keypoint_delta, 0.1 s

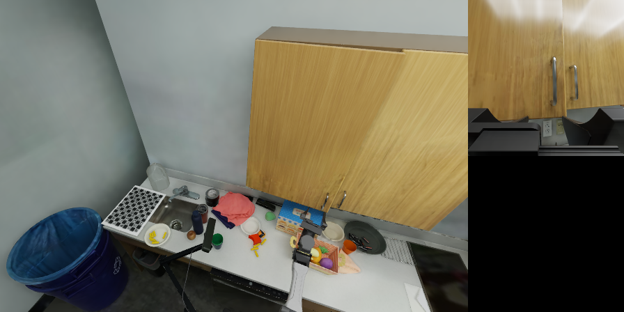R 436 897 641, 46 -46 76, 85 0 -52, 73. Camera 1399, 1 63 77, 100 -1 0

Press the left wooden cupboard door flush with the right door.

R515494519489494499499493499
